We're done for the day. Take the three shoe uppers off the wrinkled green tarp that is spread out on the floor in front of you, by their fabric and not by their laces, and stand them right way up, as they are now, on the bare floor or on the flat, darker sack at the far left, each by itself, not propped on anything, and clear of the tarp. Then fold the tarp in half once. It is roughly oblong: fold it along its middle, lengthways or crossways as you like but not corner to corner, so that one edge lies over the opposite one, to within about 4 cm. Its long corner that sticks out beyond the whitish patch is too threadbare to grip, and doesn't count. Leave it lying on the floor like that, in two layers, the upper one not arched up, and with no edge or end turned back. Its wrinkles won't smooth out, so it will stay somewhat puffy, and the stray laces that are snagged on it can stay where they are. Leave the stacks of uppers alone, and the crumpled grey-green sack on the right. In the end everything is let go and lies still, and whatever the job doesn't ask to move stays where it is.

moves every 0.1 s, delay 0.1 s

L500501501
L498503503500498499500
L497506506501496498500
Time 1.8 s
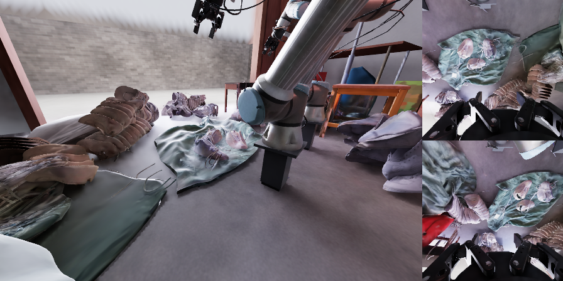C522 R600460566463588529433497426087 L490458446464588531431498427087

L494511510502493497500
L492516513502489495500
L490522517503486494500
L487527520504482492500
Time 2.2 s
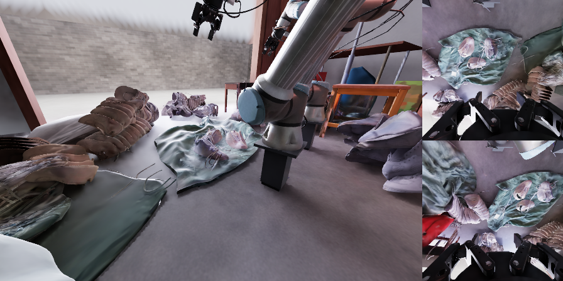C522 R600460566463588529433497426087 L490459448464588531434500425087

L485533523504479491500
L484538526505476490500
L482543528505473489500
L482548529505471489500
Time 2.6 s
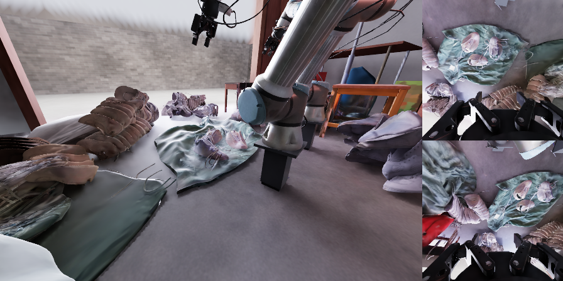C522 R600460566463588529433497426087 L486467454466590528449507414087

L481553530505468488500
L481558530506466488500
L481563529506464488500
L481567527506462488500
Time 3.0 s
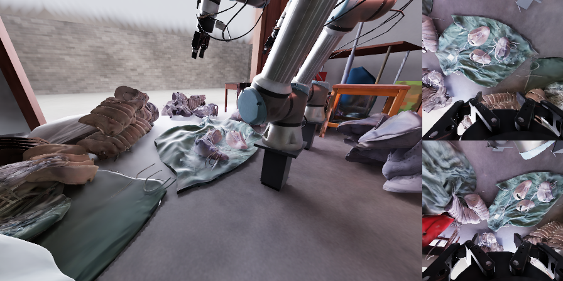C522 R600460566463588529433497426087 L482479461468592523474515405087

L482571525506460488500
L483574523506459488500
L484577520505457488500
L486579518505456488500
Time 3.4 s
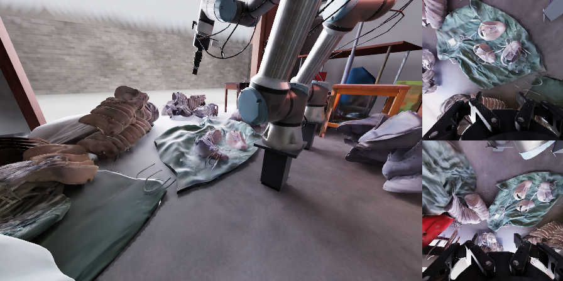C522 R600460566463588529433497426087 L478494467471594519503521402087

L488581515505456489500
L490582511505455490500
L492583508504455490500
L494583504504455491500
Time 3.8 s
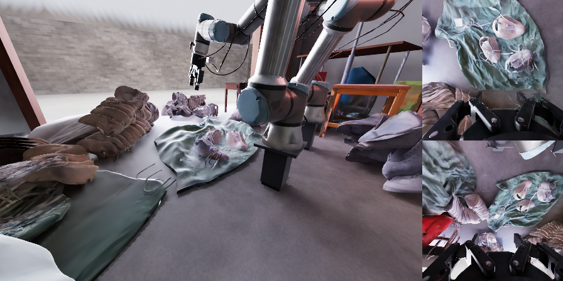C522 R600460566463588529433497426087 L474515472475596512544523413087

L495583501503455492500
L497581497503456492500
L499579494502457493500
L501577491502458494500
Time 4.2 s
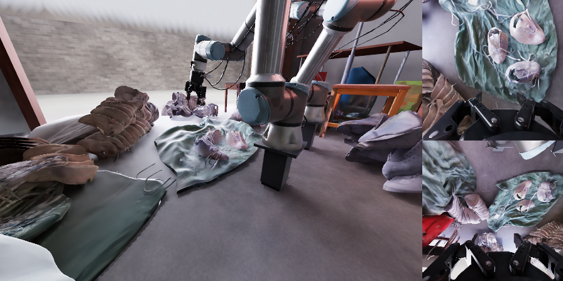C522 R600460566463588529433497426087 L473535472478597506574520436087

L503574489502459495500
L504570487501460496500
L506566486501462496500
L506561484500464497500
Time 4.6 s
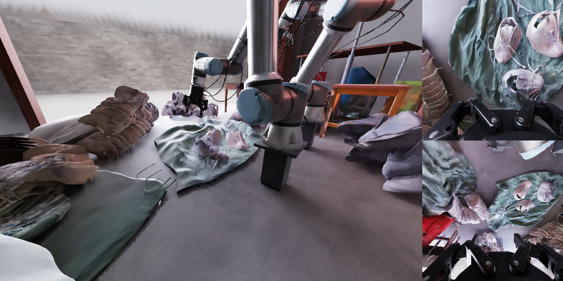C522 R600460566463588529433497426087 L473552470482598501592517466087

L507557484500466497500
L507552484500469498500
L507547484500472498500
L507541485500475499500
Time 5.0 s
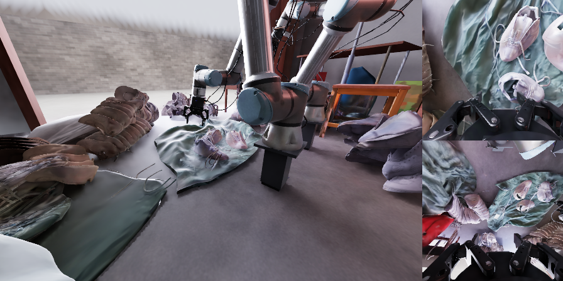C522 R600460566463588529433497426087 L475565467484599496598515491087

L507535486500478499500
L506529488500482500500
L505523490500486500500
L503516492500490500500
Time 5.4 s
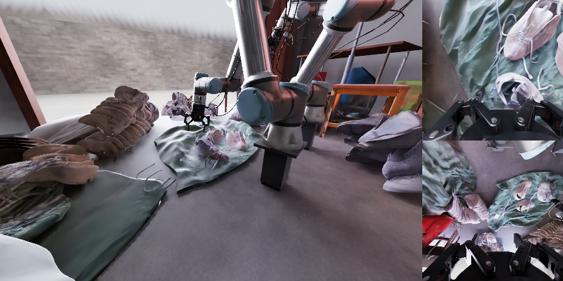C522 R600460566463588529433497426087 L476575463486599493598514512087

L502511495500493500500
L501506497499496500500
L500504498
L500502499
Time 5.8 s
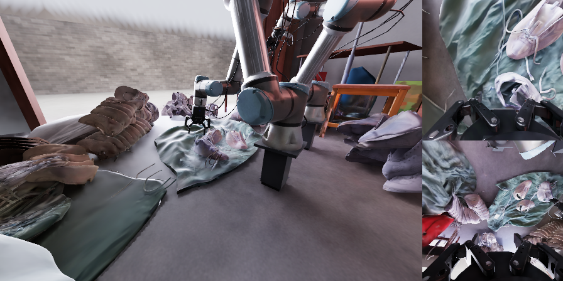C522 R600460566463588529433497426087 L477578462487599492597514519087

hold
hold
hold
hold
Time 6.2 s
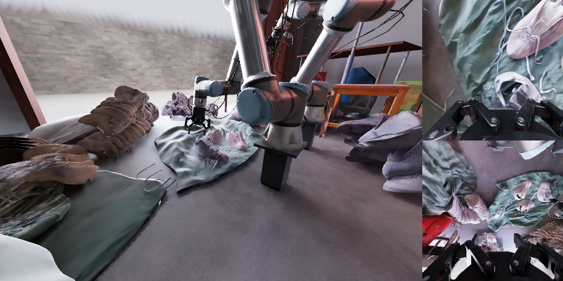C522 R600460566463588529433497426087 L477579462487599491597514520087

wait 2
L499504499501500500460
L499507498502500500460
L498511497503500500460
L498514496503500500490
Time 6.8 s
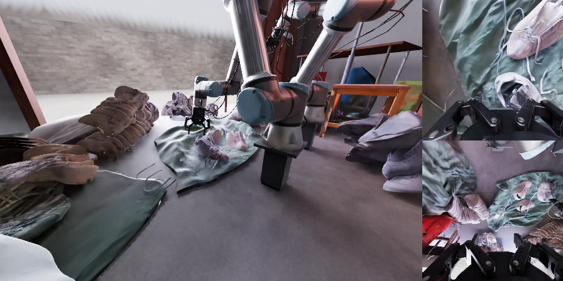C522 R600460566463588529433497426087 L477579462487599492597515520084

L498515495504501500460
L498516495504501500472
L498516495504501500486
L498516496504500500491
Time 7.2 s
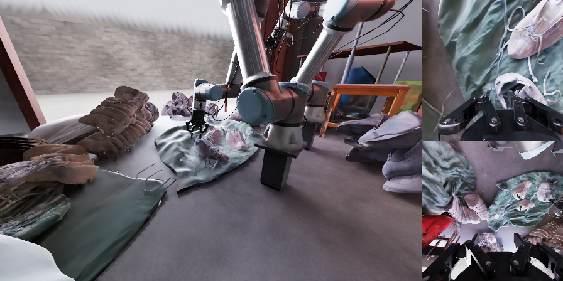C522 R600460566463588529433497426087 L476583461487599495597514520046

L498513497503500500494
L498512497
L499511498
L499511498
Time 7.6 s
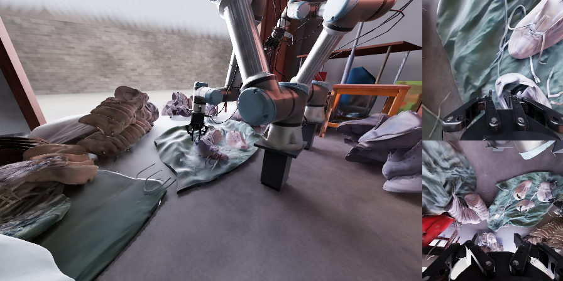C522 R600460566463588529433497426087 L476586461487599498597514520038

L499511498
L499510498
L499510498
L499509499
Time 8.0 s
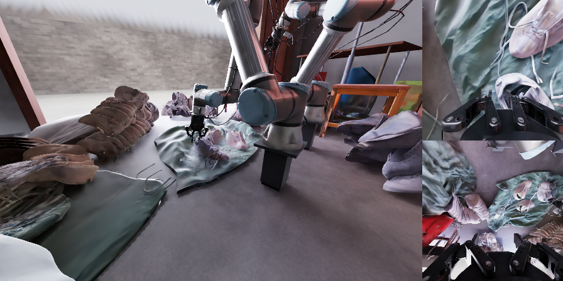C522 R600460566463588529433497426087 L475588460487599498597514520038

L499508499
L499507499
L499507499
L499505500
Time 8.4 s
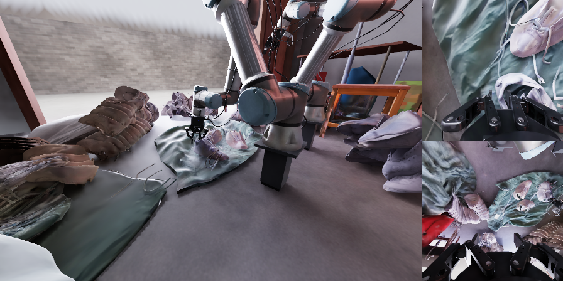C522 R600460566463588529433497426087 L475590460487599498597514520038

L499505500
L499504500
L499504500
L499504500
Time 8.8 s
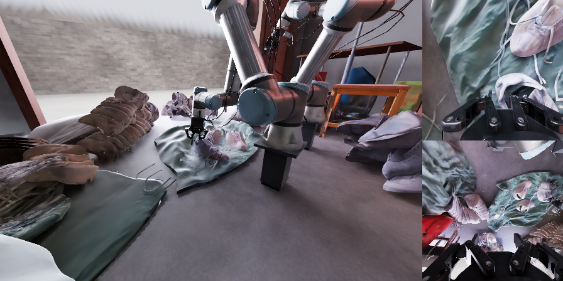C522 R600460566463588529433497426087 L475592460487599498597514520038

L499504499
L500504499
L500504499
L500504500
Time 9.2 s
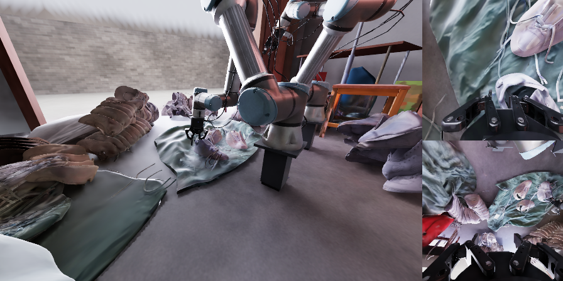C522 R600460566463588529433497426087 L475592460487599498597514520038

L500504500
L499504500
L499504500
L499503500500500500462
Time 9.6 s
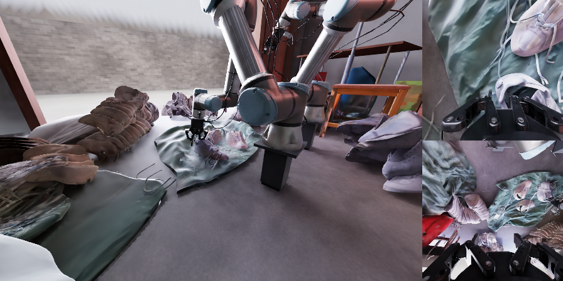C522 R600460566463588529433497426087 L475593460487599498597514520038

L499503499500500500462
L500502499500500500462
hold
L500501499500500500469
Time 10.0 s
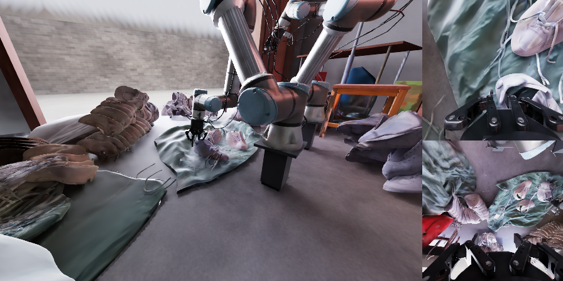C522 R600460566463588529433497426087 L474594460487599498597514520024

L500500499500500500483
L500500499500500500490
L500500499500500500490
L497486499500501500490
L492455495499503501490
L489424490498505502490
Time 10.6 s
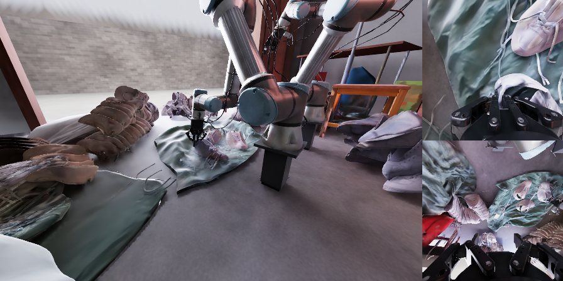C522 R600460566463588529433497426087 L474594460487599498597514519009

L489416488498505502490
L492432490498504502490
L495454493499503501490
L497474496
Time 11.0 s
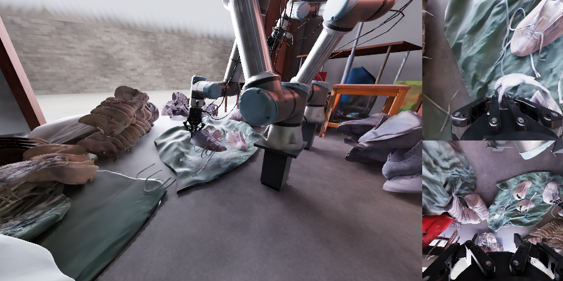C522 R600460566463588529433497426087 L472577457485599497598515515009

L498486498
L499493500
L499496501
L499497501
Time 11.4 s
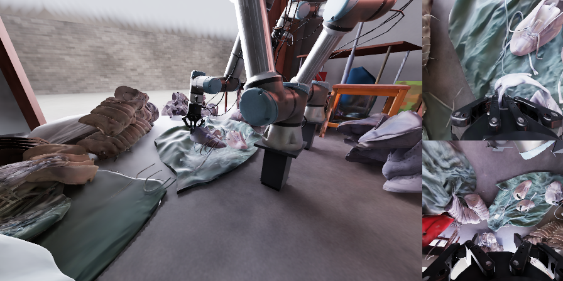C522 R600460566463588529433497426087 L472572456485599497598515514009

hold
hold
hold
hold
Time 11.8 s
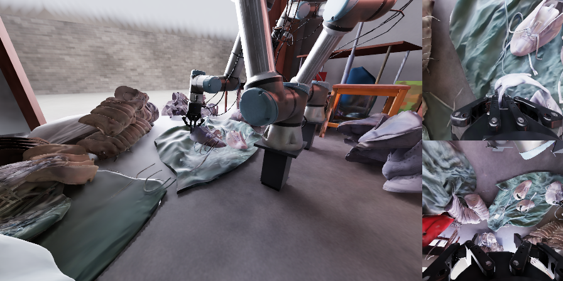C522 R600460566463588529433497426087 L471571456485599497598515514009

hold
L498502499
L492502497500501500491
L482503493500503499490
L470504487499505498491
L457506480499507498491
L444507472499509497491
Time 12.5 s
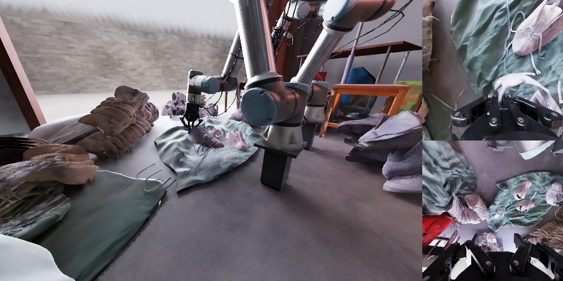C522 R600460566463588529433497426087 L467572455485599497598515512009

L433509462499511497491
L423511452500513497491
L416513440500515497491
L412515428501516497491
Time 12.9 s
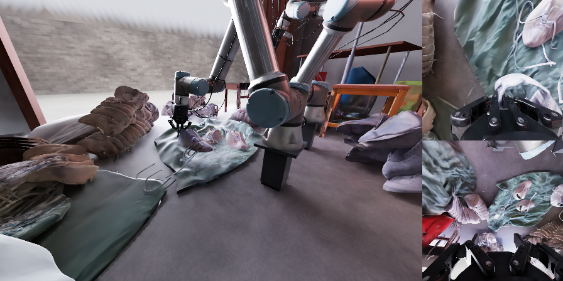C522 R600460566463588529433497426087 L452574447487599498599513504009

L410516416501516497491
L412518405501517498491
L434514424501513498491
L437515418501513499491
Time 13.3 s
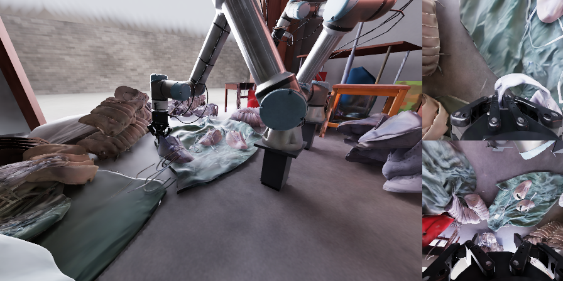C522 R600460566463588529433497426087 L431577429489599500599511490009

L441516411501513500491
L441518400501514500491
L444519392501514501491
L451519391501513501491
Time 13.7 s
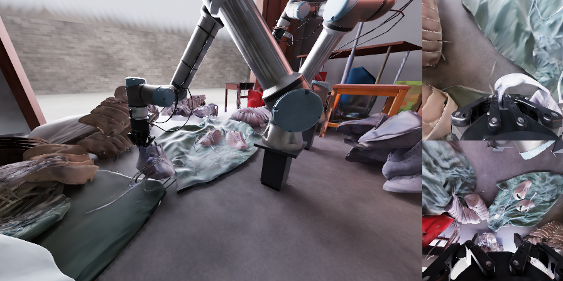C522 R600460566463588529433497426087 L416581408490599502597511480009

L459518396501512501491
L468516407501511501491
L476513423501509501491
L484510443501506501491
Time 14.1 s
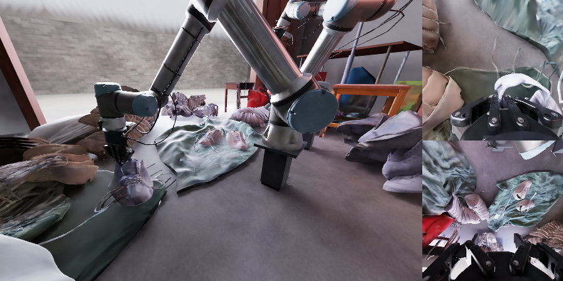C522 R600460566463588529433497426087 L405585383489599504595512470009

L491507463501504501491
L496505479
L498503489
L499502495
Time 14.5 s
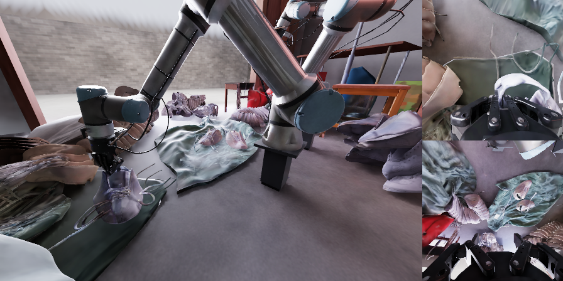C522 R600460566463588529433497426087 L402586373488599506593513466009

L500502498
hold
hold
hold
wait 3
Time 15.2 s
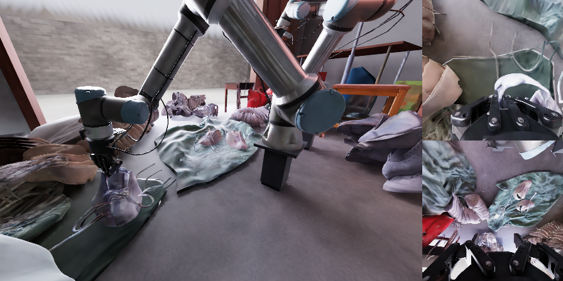C522 R600460566463588529433497426087 L402587372488599506593513466009

L491504499
L474514497
L466519496
L470517496
L478512497
L488507498
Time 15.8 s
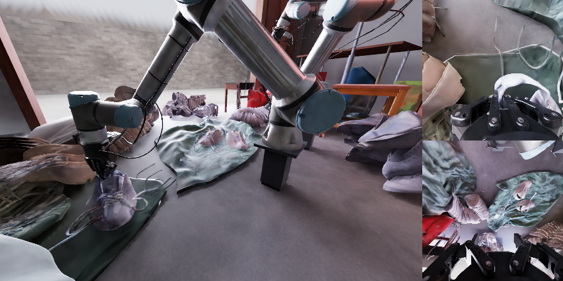C522 R600460566463588529433497426087 L395590371488599506593513466009

L494503499
L497501499
hold
hold
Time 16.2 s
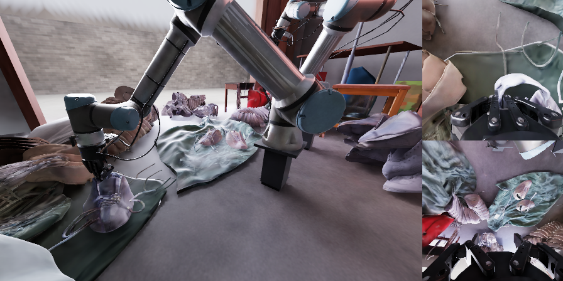C522 R600460566463588529433497426087 L393592371488599506593513466009

hold
L500500500500500500514
L500500500500500500513
L501500500500500500513
